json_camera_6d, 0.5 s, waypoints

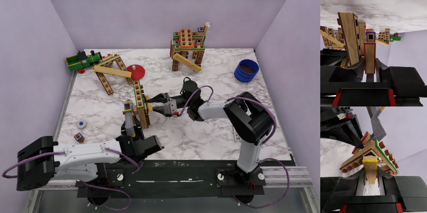R -48 -4 806, -98 19 -6, -17 -94 -29, 31. L -124 59 785, -15 -48 87, -98 19 -6, 31. Camera 848, 0 -48 -88
{"right": {"position": [-0.048, -0.004, 0.806], "rotation": [0.115, 0.268, -0.956, -0.168, -0.944, -0.285], "gripper": 0.031}, "left": {"position": [-0.124, 0.059, 0.785], "rotation": [0.137, 0.858, 0.495, -0.979, 0.193, -0.064], "gripper": 0.031}}

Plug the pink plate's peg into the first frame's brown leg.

{"right": {"position": [-0.063, 0.014, 0.796], "rotation": [0.166, 0.276, -0.947, -0.214, -0.927, -0.308], "gripper": 0.021}, "left": {"position": [-0.092, 0.055, 0.779], "rotation": [0.137, 0.878, 0.459, -0.991, 0.118, 0.070], "gripper": 0.000}}
